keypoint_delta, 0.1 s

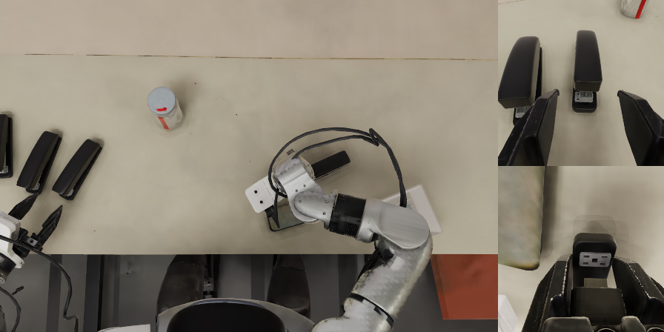R 126 824 112, 23 97 10, -48 2 88, 29. L -332 788 58, 40 44 81, 90 -1 -44, 43. Camera 855, 3 99 16, 100 -3 0

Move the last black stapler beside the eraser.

R459498494484502523515500473 L500500500504500498496500502
